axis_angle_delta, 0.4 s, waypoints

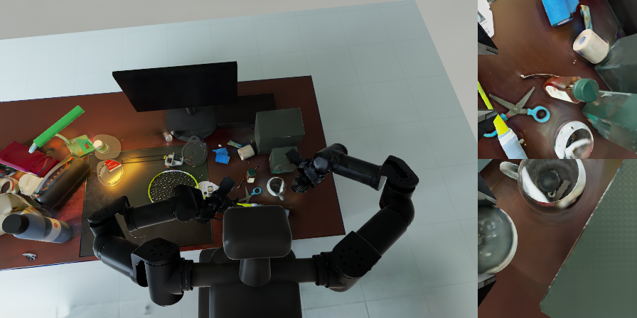R 342 -254 87, 0 0 -100, 55 -83 0, 74. L 295 69 132, 43 -36 -83, -64 -77 0, 58. Camera 28 37 1344, 33 -1 -94, -4 -100 0

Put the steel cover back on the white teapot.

right position: 0.4 6.5 -0.3; rotation: 0.05 0.01 1.00 7.2; gripper: 6.6
left position: 0.0 0.0 0.0; rotation: 0.67 0.23 -0.71 0.1; gripper: 6.0
